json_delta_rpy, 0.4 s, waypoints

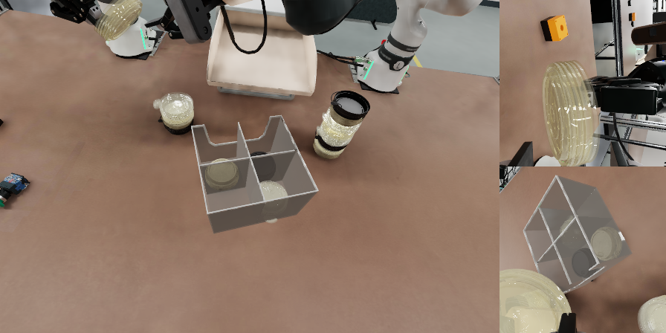R 485 -287 336, 18 73 -66, -16 -64 -75, 2. L 477 -211 380, -25 -87 -42, -11 -40 91, 64. Camera 932 5 567, -59 2 -81, -9 99 9

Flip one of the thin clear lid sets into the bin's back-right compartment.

{"right": {"position": {"x": -0.2, "y": 0.0, "z": -0.1}, "rotation": {"roll": 0.0, "pitch": 0.1, "yaw": 0.0}, "grip": 0.00}, "left": {"position": {"x": 24.4, "y": -7.0, "z": 5.5}, "rotation": {"roll": -2.4, "pitch": 0.6, "yaw": 1.9}}}
